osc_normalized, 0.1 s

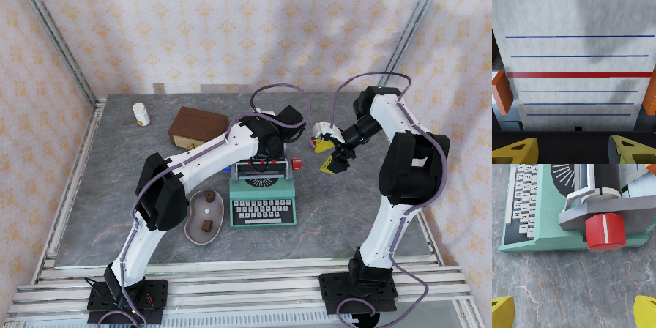R 327 -239 155, -12 64 -76, 99 0 -16, 70. L 361 -64 170, 57 0 -82, 1 -100 0, 37. Camera -161 14 866, 56 -3 -83, -4 -100 1

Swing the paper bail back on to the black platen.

[0.000, 0.000, 0.000, 0.000, 0.000, 0.000, -0.50, -0.029, 0.000, 0.006, 0.010, 0.008, -0.004, 0.19]
